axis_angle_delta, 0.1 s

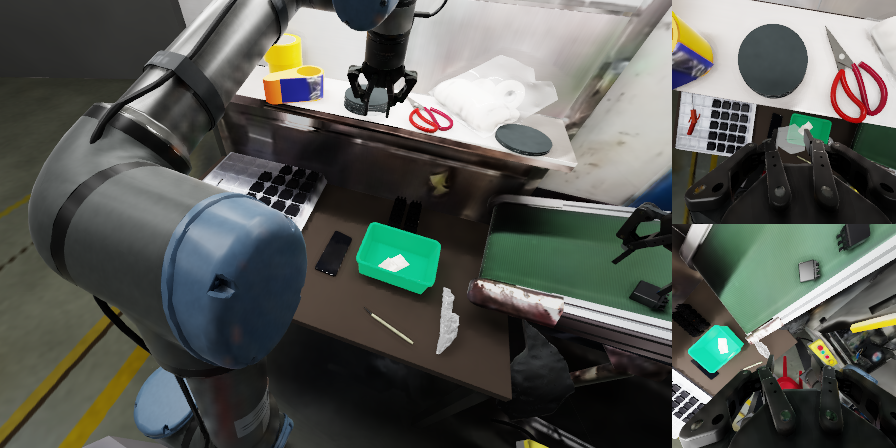R 378 -370 404, 0 0 -100, -65 -76 0, 60. L 602 124 472, 20 3 -98, 17 -99 0, 41. Camera -6 20 778, 63 19 -75, 33 -94 3

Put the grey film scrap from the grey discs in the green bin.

right position: 0.0 0.0 0.0; gripper: 6.0
left position: -7.3 -1.8 -2.4; rotation: 0.18 -0.98 0.05 0.1; gripper: 0.1
